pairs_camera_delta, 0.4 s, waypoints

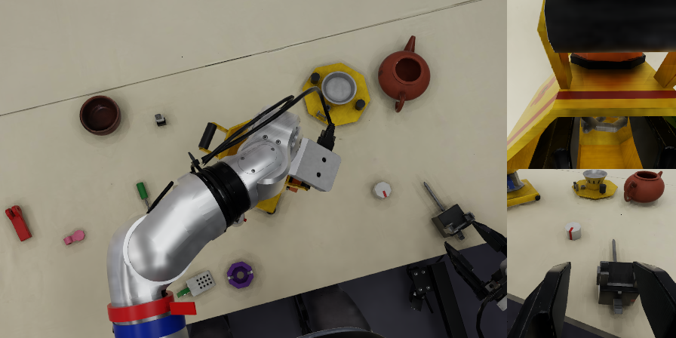R 301 99 760, -55 -69 46, 82 -57 13, 47. L 20 -4 751, 0 21 98, -35 91 -20, 33. Camera 833, 0 -21 -98

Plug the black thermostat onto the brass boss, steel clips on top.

R: position x=+28 y=+20 z=+33 rotation rx=-4.1 ry=+3.9 rz=+2.7 grip=+1 | L: position x=+0 y=+0 z=+0 rotation rx=+0.1 ry=-0.2 rz=-0.1 grip=-33
